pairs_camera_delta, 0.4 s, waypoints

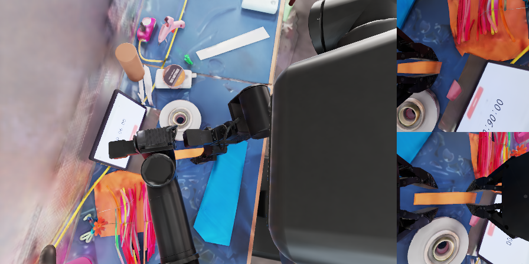R -18 71 903, -49 30 82, -16 -96 25, 46. L -117 81 876, -3 26 97, -14 -96 25, 30. Camera 925, 0 -25 -97

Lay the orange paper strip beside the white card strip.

R: position x=-6 y=+2 z=+7 rotation rx=+0.1 ry=-0.7 rz=-0.5 grip=-1 | L: rotation rx=+0.0 ry=+0.0 rz=-0.1 grip=-3
